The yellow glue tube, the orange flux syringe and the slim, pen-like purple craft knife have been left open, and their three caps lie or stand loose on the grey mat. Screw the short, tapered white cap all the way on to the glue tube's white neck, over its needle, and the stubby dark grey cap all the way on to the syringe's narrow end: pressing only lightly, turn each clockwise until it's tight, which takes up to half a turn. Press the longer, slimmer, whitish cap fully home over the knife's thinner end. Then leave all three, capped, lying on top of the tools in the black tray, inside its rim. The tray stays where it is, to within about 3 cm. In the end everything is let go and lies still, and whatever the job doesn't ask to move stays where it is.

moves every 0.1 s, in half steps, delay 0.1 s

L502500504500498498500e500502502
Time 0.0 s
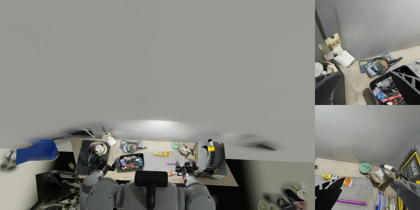C560 R555817322493558581600499509079e566748197 L427816326524558578595503468079e433751204

L508504513501494494500e501508506
L516506530505490487500e502518516
L525514543504486481500e501528524
L534520554501480476500e502536532
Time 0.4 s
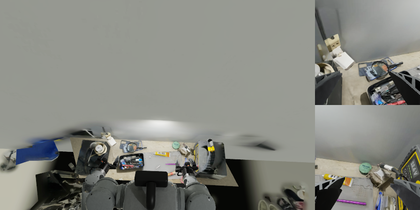C560 R555817322493558581600499509079e566748197 L429817330523555580597497474079e433754206

L547526561499478470500e503542540
L562532565496480466500e504546548
L574540568492480467500e502548556
L590546566486482465500e503548562
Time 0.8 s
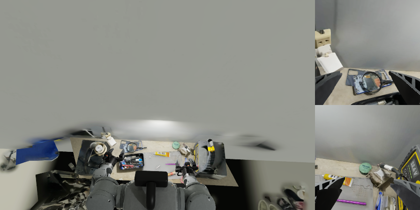C560 R555817322493558581600499509079e566748197 L438823342521552583597475491079e434762214

L610552560480488466500e504548570
L625556552476492469500e505546578
L640558540471498473500e505542582
L650558523465506480500e504538588
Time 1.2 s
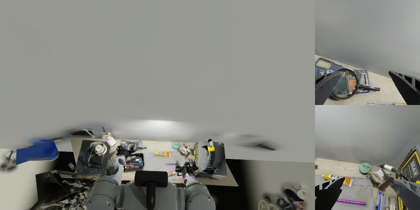C560 R555817322493558581600499509079e566748197 L460835353526560575588453507079e435771229

L650554509464512486500e505532592
L644550491461520494500e505526594
L630548475462524502500e505520596
L609542467465528510500e503512594
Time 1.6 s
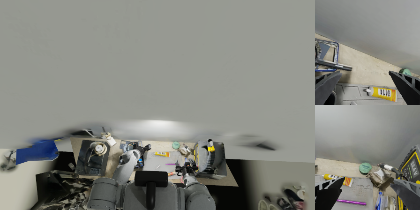C560 R555817322493558581600499509079e566748197 L489847352537577553585449515079e436777247

L584542456466532518500e505506592
L555534455471532524500e504500590
L529532456475532527500e502494584
L506528463477532531500e501490580
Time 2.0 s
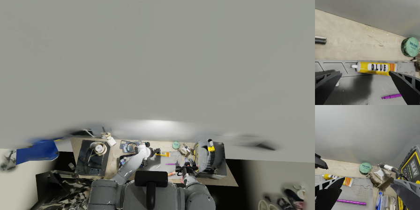C560 R555817322493558581600499509079e566748197 L504856342534591523593464507079e436778265

L485522472482530532500e503488574
L472516481486528532500e501486564
L463514490490524531500e502484556
L462508498493520527500e502484548
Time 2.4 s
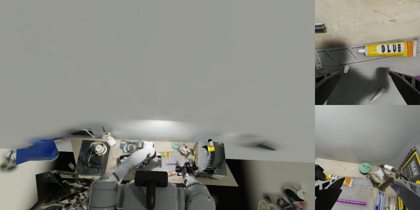C560 R555817322493558581600499509079e566748197 L501860335515599505598485491079e437776278

L464504500495516523500e500486538
L468502504496510519500e501490528
L480502504499506510500e500494516
L494500503e501498506
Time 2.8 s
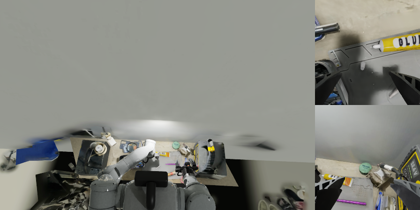C560 R555817322493558581600499509079e566748197 L494861335501600500598499481079e437774285

hold
hold
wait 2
L500504502500500500460
L500508502500500500460
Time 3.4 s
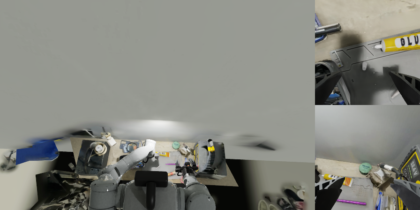C560 R555817322493558581600499509079e566748197 L494861335500600500598500481072e437773286

L500512500500500500460
L500512500500500500478e491488525
L500512502498500500491e489484529
L493510507
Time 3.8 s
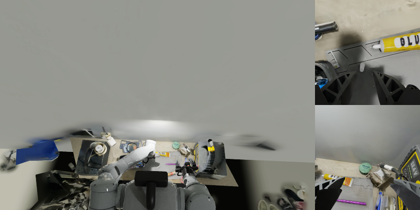C560 R555817322493558581600499509079e566748197 L494863335501600500598499481025e436773288

L496510502
L500512502
L500512502
L500510502e496490519
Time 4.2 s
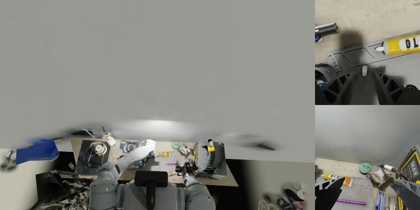C560 R555817322493558581600499509079e566748197 L494865336500600500598500480024e436771290

L500510500e496488521
L494510505
L498512500
L500512502
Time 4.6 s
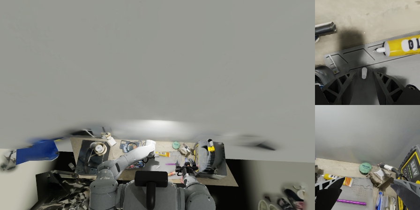C560 R555817322493558581600499509079e566748197 L494867336500600500598500480024e436770293

L500512500
L500506500
Le497494508
Le497494508
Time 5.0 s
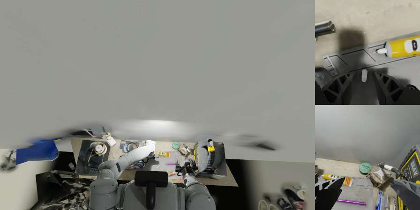C560 R555817322493558581600499509079e566748197 L494869336500600500598500481024e437770293

L496500502
hold
hold
hold
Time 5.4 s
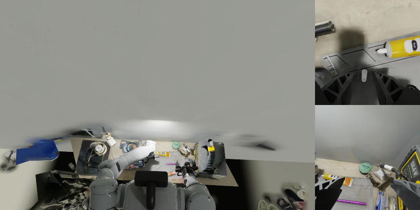C560 R555817322493558581600499509079e566748197 L494869336500600500598500480024e437770294

hold
L500500502500500500476
L500500502500500500476
L500500500500500500489
L500502498500500500490
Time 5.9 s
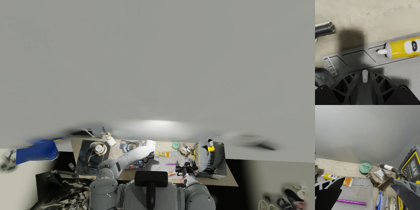C560 R555817322493558581600499509079e566748198 L494869336500600500598500480011e437769294

L500502498500500500490
R483518512500500500463 L500486498
R468538522500500500463 L500472498
R461542527496486496477 L500460498502498496490
R463538526491472493495 L498454496501498492490
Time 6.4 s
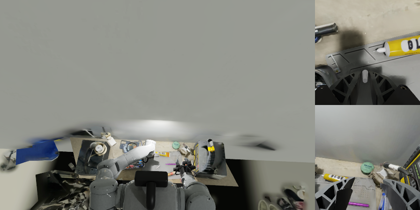C560 R551822324492559580599498511045e566752201 L494865336500600500598500481011e434769293

R467532528491466489500 L497462494501496488490
R469530526491466489500 L499470494502494484490
R467530526491466489500 L495476491502492480490e448484488
R469530528491464489500 L493476491500492480490e446482488
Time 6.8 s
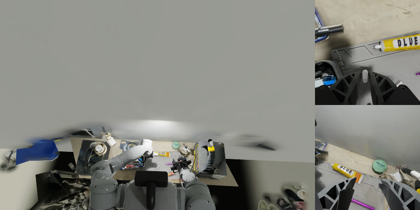C560 R543829329478566572594493534043e574759211 L493858335510599501598490485011e426768291

R469530528491464489500 L491478493500494484490
R471530528491466489500 L495480493502494482490
R469530528491466489500 L493484489502492482490
R471528529491464489500 L489486489502492482490
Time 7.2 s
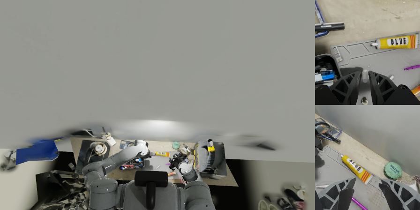C560 R536836333466573559581491558043e583764225 L492853334524597503597477489011e416765287

R471528528491464489500 L490486487500494482490
R473530529492466487500 L488488487500492482490
R473530527492466487500 L491488489502492482490
R475530525491464489500 L486490487502492482490
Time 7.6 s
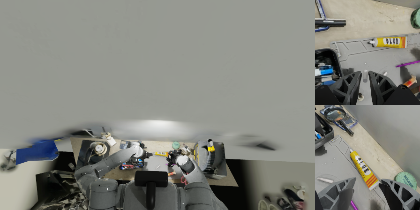C560 R530843337459580544563490577043e588767241 L490850332537593505593463494011e408762282

R477530525491464489500 L488490487500492482490
R479528527491466489500 L486490487500494484490
R479528525491466489500 L489488489502494482490
R480528522493466489500 L489490489502492482490
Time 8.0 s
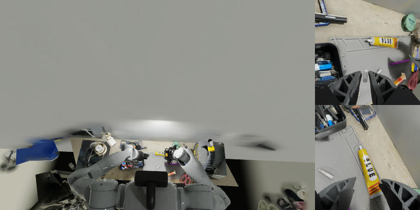C560 R525850340456586525540493592043e588768258 L489847330549587509587451499011e402758277

R482528520491466489500 L486490487500492484490
R484528518491468489500 L488490487500494484490
R492516517497480492500 L493494493501496490490
R495514509498488496500 L493496493500498496490
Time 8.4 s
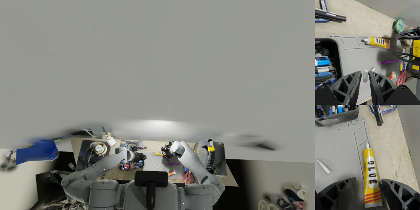C560 R521855343459591510518497598043e584768273 L487845328559580512580440502011e397755273

R496518502498492498500 L497492494500498496490
R494516505498494498500 L496492496500498496490
R496514502498494498500 L498494496
R496512502498494498500 L498496496500498496490
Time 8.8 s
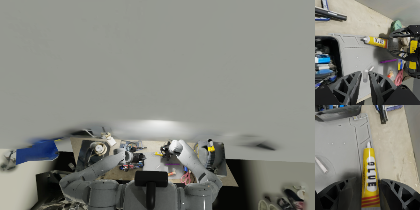C560 R521859343460591506512499599043e582769277 L486844327561578513579438503011e396753272

R496512502498494498500 L500496496
R496510502 L496498496
R496510502500496498500 L498494496500498496490
R498508502 L498496496
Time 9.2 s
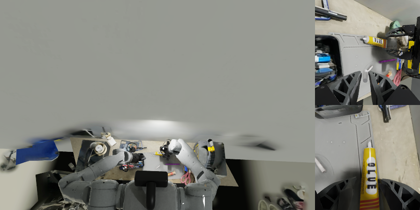C560 R520861344461592503508500600043e580769279 L485843327563577513577437504011e395752271

hold
hold
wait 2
R498504500
R496510500500498500500
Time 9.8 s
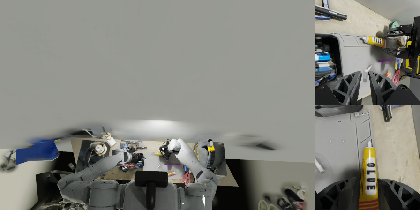C560 R520862344461592503507500600043e579769280 L485843326563576513577436505011e394752270

R496512500
R498506500
R498506502500498500500
R498510502
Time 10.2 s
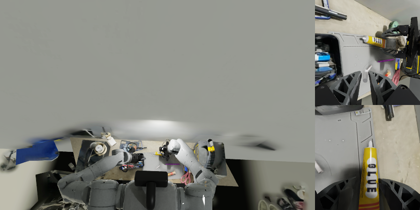C560 R519863344461592502506500600043e578769280 L485843326563576513577436505011e394752270

R496510502
R498506500
R498506502
R498510502
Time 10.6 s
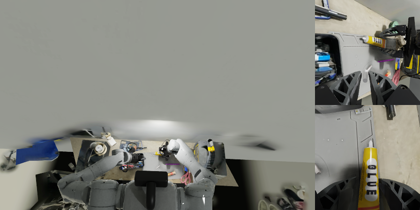C560 R519865344461592502506500600043e576769281 L485843326563576513576436505011e394752270

R496512500
R496512500
R498512500
R498510502
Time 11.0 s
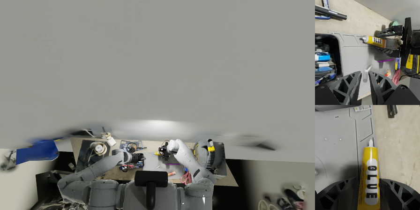C560 R518867344461592502506500600043e575770282 L485843326563576513576436505011e394752270

R500506502
R500504502
R500506502
R500506500
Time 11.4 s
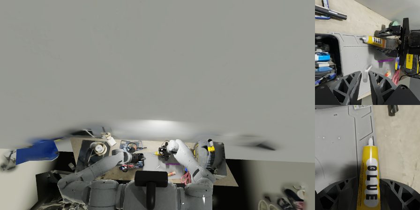C560 R518869344461592502506500600043e574770282 L485843326563576513576436505011e394752270

R500506500
R500506500
R500506500
R500504500
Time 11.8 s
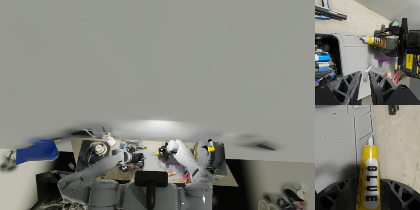C560 R518870344461592502505500600043e573770282 L485843326563576513576436505011e394752270

R500500500
hold
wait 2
R500500500500500500460
R500500500500500500460
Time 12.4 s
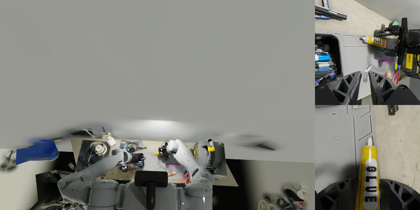C560 R518870344461592502506500600037e573770282 L485843326563576513576436505011e394752270

R500500500500500500470
R500500500500500500470
R500500500500500500470
R496474496 L490496497502498496490
R491448495 L479494496503496490490
R472440487501492512490 L463492490500496486490
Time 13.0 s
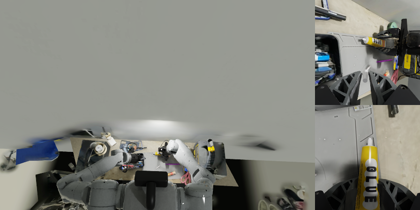C560 R517866344461592502506500600032e575770282 L484841326566574515574433505011e393751269

R457444479501484522490 L450492488500494484490
R465460480498486520490 L455496491501494490490
R459472481500486518490 L458496489499494490490
R446478472501484522490 L458490489500494486490
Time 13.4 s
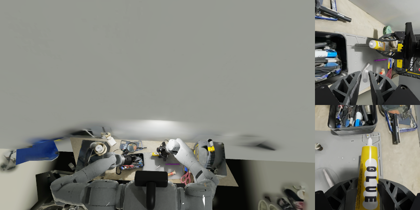C560 R510857340450587498496501600032e578769280 L477839324573566518566425507011e389745266

R446482470498484520490 L455496491499494490490
R446488470498486520490 L465498492499494490490
R447492474498486520490 L473496493501494488490
R455496475498488516490 L473500493501496490490
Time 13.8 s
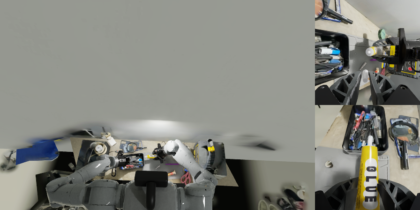C560 R499853334438578491485499599032e576770279 L470836323578558521558419509011e386741264

R468498484499492510490 L479504494499498494490
R472496487499492510490 L490506499499496494490
R475494489499492510490 L498506498499496494490
R479494492499494508490 L502508498
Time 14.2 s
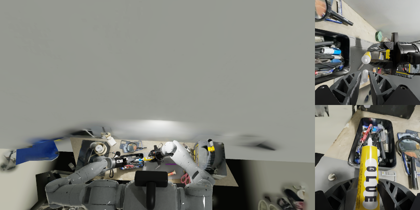C560 R492852331433572486478498597032e573771279 L467836323581553524553415510011e386741264

R483494494499496508490 L502506500500498496490
R485496496499496506490 L502506500
R488496497498496504490 L500508498500500498490
R488496497501496506490 L500504498500500496490
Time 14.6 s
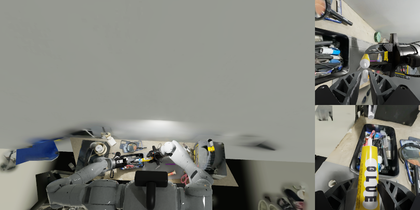C560 R489852329430569483474498597032e571772280 L468837323582551525550414510011e387742263

R490496497501498506490 L500504500
R489498495498498504490 L500506500500498498490
R490498497
R494498499
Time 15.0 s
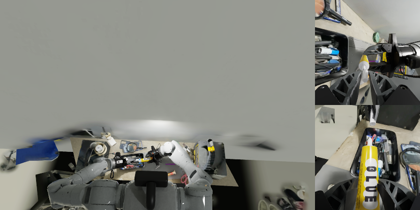C560 R487851328428567481473497596032e570772281 L468837323583549525548413510011e387743263

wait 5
L502502500
L506506499
L508508499
L506508499
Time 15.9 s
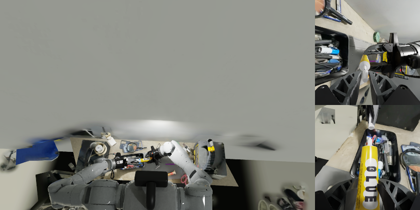C560 R486851328428567481472498596032e570772281 L469838322583549525548413511011e388744263

L504506504
L505504506
L507504505
L506504503
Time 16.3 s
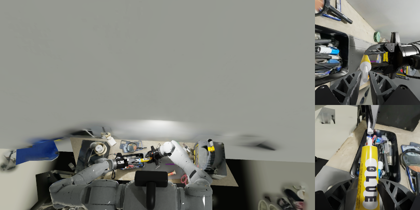C560 R486851328428567481472498596032e570772281 L470839322583549525548413511011e389745263

L508504503
L509504505
L509504505
L507504505
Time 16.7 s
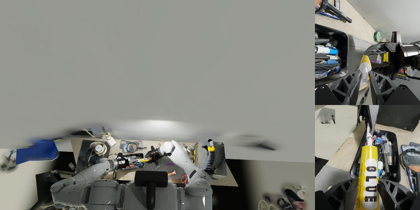C560 R486851328428567481472498596032e570772281 L472840323583549525548413511011e390747264

L509506505
L509506505
L509504505
L507504505
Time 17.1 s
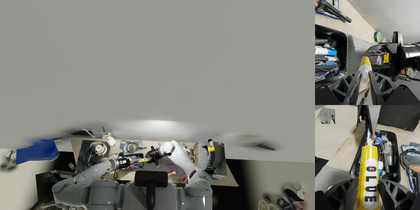C560 R486851328428567481472498596032e570772281 L473841323583549525548413511011e391748264

L504502504
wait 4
L502502504
L502502504538522512490
L502500502575544524490
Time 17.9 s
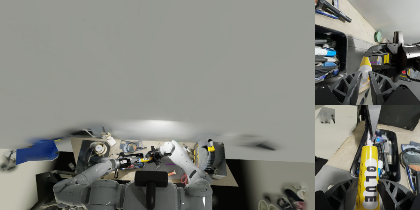C560 R487851328428567481473498596032e570772281 L474842324583549525550413504011e391749264

R496496498 L500498502585550524490
R496496498 L500498502585550524490
R498496498 L500498502583550525490
R498496498 L500498502584550527490
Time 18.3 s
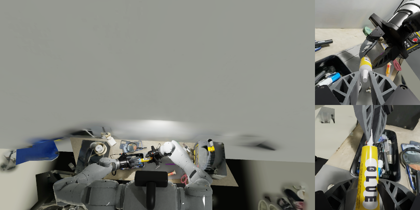C560 R487851328428567481473498596032e570772281 L474842324584549525552444436011e391748266

R498496500 L500498502586550526490
R496498500 L500498500585550524490
R496498498 L500500502583548525490
L500500502583548525490
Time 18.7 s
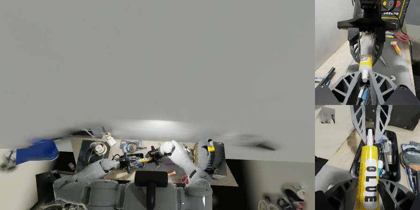C560 R487851328428567481473498596032e570772281 L474842324584549525524508403011e390747267

L500500500583550525490
L498500500583550525490
L498500502586550526490
L498500502588550526490
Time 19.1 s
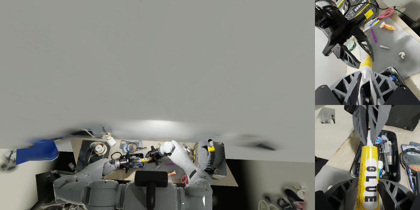C560 R486851328428567481472498596032e570772281 L474842324584549524483566427011e390747268

L498500502588550526490
L500500500500500500490
L500500500500500500490
L498500498523514507490
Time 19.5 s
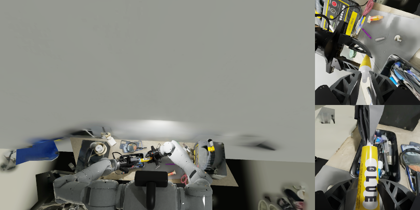C560 R486851328428567481473498596032e570772281 L474842324584549525463583459011e390747268

L498498500508504503490
hold
hold
L500500500538522512490
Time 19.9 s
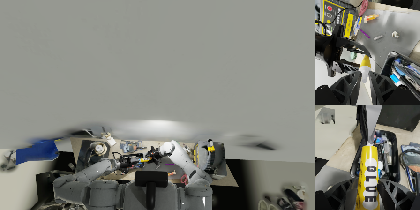C560 R486851328428567481472498596032e570772281 L474842324583549525460585466011e390746269

L500500500577546523490
L500500500500500500490
L500500500500500500490
L498500498525516507490
